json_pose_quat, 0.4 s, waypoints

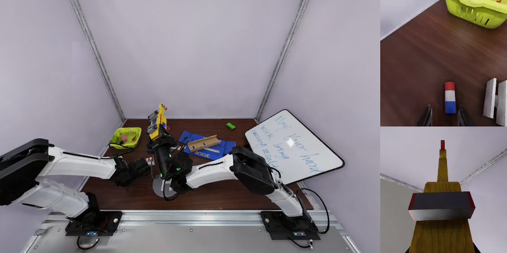R 235 138 310, 86 32 40, 0 79 -62, 44. L 214 353 40, 60 49 -63, 62 -78 -2, 29. Camera -171 0 651, 78 1 -63, 0 -100 -1
{"right": {"position": [0.235, 0.138, 0.310], "rotation": [0.822, -0.284, 0.467, -0.160], "gripper": 0.044}, "left": {"position": [0.214, 0.353, 0.040], "rotation": [0.150, -0.852, -0.295, -0.405], "gripper": 0.029}}

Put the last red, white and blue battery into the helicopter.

{"right": {"gripper": 0.000}, "left": {"position": [0.221, 0.349, 0.013], "rotation": [0.153, -0.853, -0.298, -0.401]}}
